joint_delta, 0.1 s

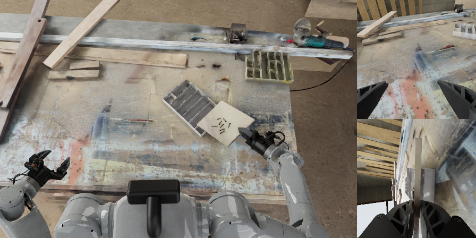R joints -128 -30 104 -91 128 39 15, 379 -345 113, 71 60 -37, -27 -25 -93, 7. L joints 132 -74 -149 -122 -11 28 -68, 258 412 177, 77 -28 -57, -36 -93 -3, 79. Camera -27 -46 1275, 37 -2 -93, -2 -100 2

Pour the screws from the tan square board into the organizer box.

R475512528473525492459493
